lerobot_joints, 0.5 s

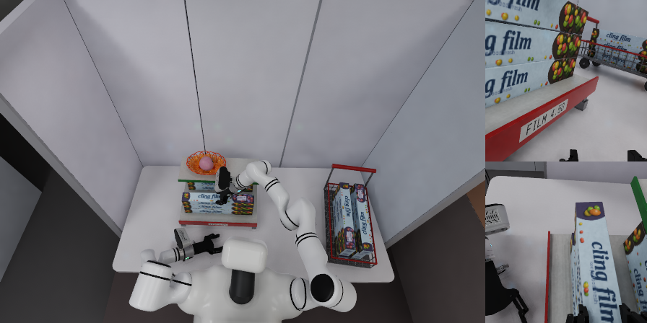R joints 89 113 -92 -27 -113 -72 119, 429 118 205, 6 50 -86, 100 3 9, 37. L joints -14 -123 30 26 122 88 -54, 286 103 37, 43 -84 -33, -84 -50 19, 62. Camera -151 11 1329, 57 1 -82, 5 -100 3
{"right_j1.pos": 89.2, "right_j2.pos": 113.0, "right_j3.pos": -92.1, "right_j4.pos": -26.5, "right_j5.pos": -113.0, "right_j6.pos": -72.4, "right_j7.pos": 118.7, "right_grip.pos": 59, "left_j1.pos": -13.9, "left_j2.pos": -123.4, "left_j3.pos": 30.0, "left_j4.pos": 26.3, "left_j5.pos": 121.7, "left_j6.pos": 88.3, "left_j7.pos": -53.9, "left_grip.pos": 100}

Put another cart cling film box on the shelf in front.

{"right_j1.pos": 90.2, "right_j2.pos": 113.3, "right_j3.pos": -92.2, "right_j4.pos": -25.1, "right_j5.pos": -112.9, "right_j6.pos": -71.9, "right_j7.pos": 118.8, "right_grip.pos": 84, "left_j1.pos": -13.9, "left_j2.pos": -123.4, "left_j3.pos": 30.0, "left_j4.pos": 26.3, "left_j5.pos": 121.7, "left_j6.pos": 88.3, "left_j7.pos": -53.9, "left_grip.pos": 100}
